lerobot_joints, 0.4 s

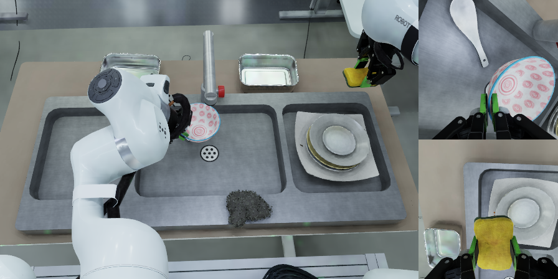R joints -11 -8 10 -117 2 109 85, 515 -406 233, 0 -1 -100, -100 -8 0, 44. L joints 51 -56 -79 -135 -81 119 -21, 430 47 109, 23 -33 -91, 53 -74 41, 5. Camera -4 4 878, 48 -3 -88, -4 -100 2
{"right_j1.pos": -10.7, "right_j2.pos": -8.5, "right_j3.pos": 10.2, "right_j4.pos": -116.9, "right_j5.pos": 1.9, "right_j6.pos": 108.8, "right_j7.pos": 85.0, "right_grip.pos": 54, "left_j1.pos": 51.4, "left_j2.pos": -56.0, "left_j3.pos": -79.2, "left_j4.pos": -134.7, "left_j5.pos": -81.3, "left_j6.pos": 118.7, "left_j7.pos": -21.1, "left_grip.pos": 7}

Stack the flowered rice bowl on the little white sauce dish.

{"right_j1.pos": -10.7, "right_j2.pos": -8.5, "right_j3.pos": 10.2, "right_j4.pos": -116.9, "right_j5.pos": 1.9, "right_j6.pos": 108.8, "right_j7.pos": 85.0, "right_grip.pos": 6, "left_j1.pos": 46.4, "left_j2.pos": -58.2, "left_j3.pos": -78.3, "left_j4.pos": -136.1, "left_j5.pos": -81.4, "left_j6.pos": 119.1, "left_j7.pos": -26.4, "left_grip.pos": 0}
